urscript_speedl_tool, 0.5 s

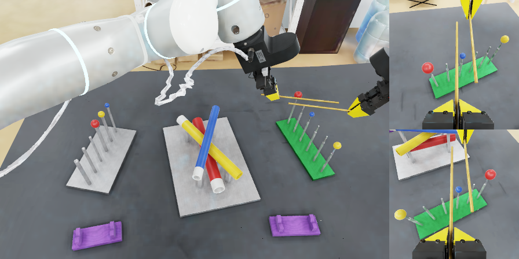R 361 444 439, -48 87 9, 19 1 98, 3. L 185 444 497, 48 87 -9, -18 0 -98, 4. Camera 592, -1 75 66, 100 1 0

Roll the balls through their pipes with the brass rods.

speedl(in_tool([0.093, -0.021, 0.051, 0.07, 0.00, -0.07]), a=5) # right
rq_move(255) # right
speedl(in_tool([-0.096, 0.032, -0.052, 0.05, 0.00, -0.08]), a=5) # left
rq_move(255) # left
